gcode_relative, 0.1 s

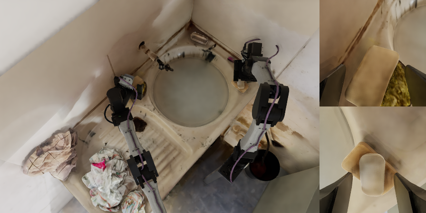R 233 -547 52, 20 -28 -94, -77 -64 2, 57. L 607 -163 75, 36 -92 -17, -93 -37 2, 83. Camera 122 173 1214, 25 -27 -93, -73 -68 0

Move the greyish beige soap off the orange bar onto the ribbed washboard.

T1 G91 G1 X0.3 Y0.0 Z-0.4 A0.0 B0.0 C0.0 S55.7
T2 G91 G1 X-0.3 Y0.1 Z0.3 A0.0 B0.0 C0.0 S81.6
